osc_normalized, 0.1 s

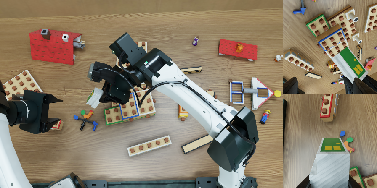R 278 142 217, -17 68 -71, 95 -9 -31, 30. L 224 266 259, 28 -46 -85, 90 -18 39, 52. Camera 34 36 906, 34 -1 -94, -3 -100 0

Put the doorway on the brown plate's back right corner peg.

[0.013, 0.000, -0.036, -0.110, 0.041, -0.146, 1.00, -0.032, 0.059, -0.019, 0.138, -0.058, -0.075, -0.16]
